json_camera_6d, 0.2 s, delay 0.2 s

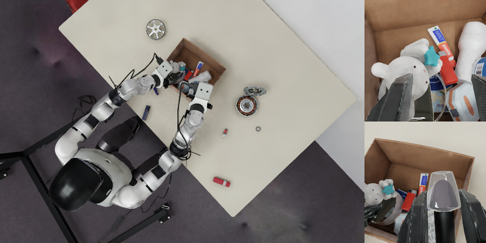R 78 -128 953, 25 -81 53, 95 30 1, 26. L -29 -198 1068, 68 -39 62, 60 79 -15, 43. Camera 1186, 0 -5 -100
{"right": {"position": [0.078, -0.128, 0.953], "rotation": [0.167, -0.505, -0.847, 0.954, 0.300, 0.010], "gripper": 0.026}, "left": {"position": [-0.029, -0.198, 1.068], "rotation": [0.431, -0.474, -0.768, 0.595, 0.789, -0.153], "gripper": 0.043}}

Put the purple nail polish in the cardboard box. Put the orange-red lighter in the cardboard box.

{"right": {"position": [0.055, -0.185, 0.941], "rotation": [0.200, -0.377, -0.904, 0.929, 0.366, 0.053], "gripper": 0.000}, "left": {"position": [-0.074, -0.195, 1.051], "rotation": [0.542, -0.398, -0.740, 0.501, 0.860, -0.096], "gripper": 0.069}}
